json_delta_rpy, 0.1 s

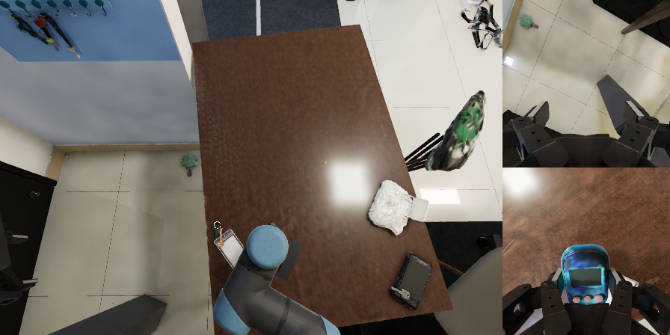R 525 -186 79, 0 0 -100, -100 10 0, 50. L 328 254 307, -2 -1 -100, -66 -75 2, 85. Camera 508 -160 846, 29 11 -95, 35 -94 0

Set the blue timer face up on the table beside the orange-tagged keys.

{"right": {"position": {"x": -24.2, "y": 0.3, "z": -0.2}, "rotation": {"roll": -0.1, "pitch": -0.2, "yaw": 1.4}, "grip": 0.11}}
